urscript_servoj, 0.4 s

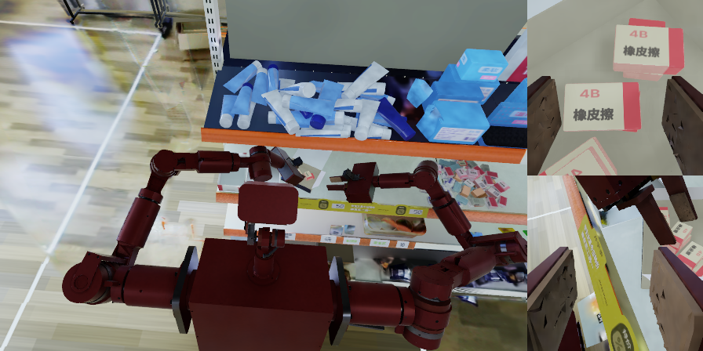R joints -26 34 60 -114 105 68 -24, 412 -216 141, 22 82 -53, 94 -32 -10, 31. L joints -32 103 24 -67 -102 35 -20, 517 -110 41, 30 -54 -79, -87 -50 1, 43. Camera -167 -1 1029, 55 2 -83, 7 -100 2
servoj([-0.4582, 0.5991, 1.0429, -1.9834, 1.8389, 1.1798, -0.4201]) # right
rq_move(150) # right
servoj([-0.5520, 1.7902, 0.4141, -1.1625, -1.7820, 0.6132, -0.3539]) # left
rq_move(107) # left

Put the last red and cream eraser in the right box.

rq_move(157) # right
servoj([-0.6621, 1.7743, 0.5098, -1.3324, -1.5302, 0.5180, -0.7823]) # left
rq_move(111) # left
